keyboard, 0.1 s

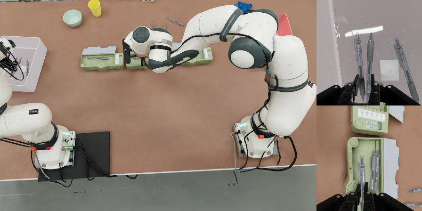R -92 1010 676, -8 94 33, -11 -33 94, 10. L -877 1079 642, -12 99 2, 99 12 -12, 26. Camera 1105, 0 94 35, 100 0 0

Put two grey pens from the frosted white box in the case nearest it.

R> a3 f5 x10
